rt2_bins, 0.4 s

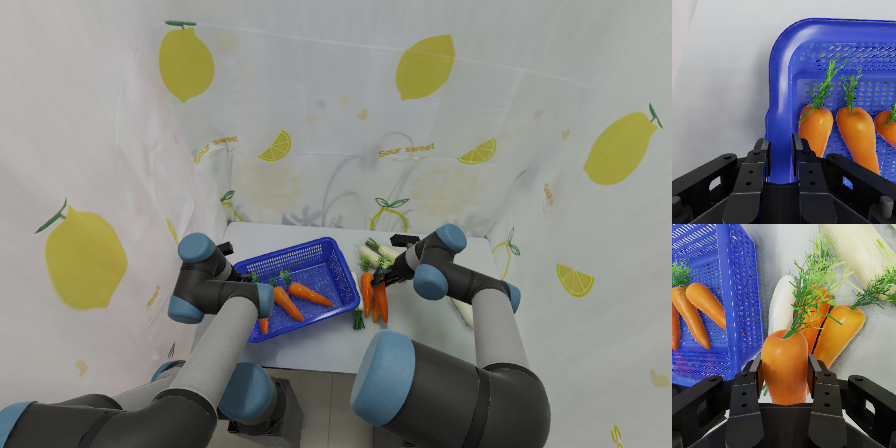R 334 -90 121, -5 50 -87, 29 -82 -49, 35. L 278 331 100, 5 -12 -99, 40 -91 14, 17. Camera -132 32 1089, 57 2 -82, 7 -100 2

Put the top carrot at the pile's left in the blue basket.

0 150 160 142 95 140 162 255 128 128 128 128 128 128 255
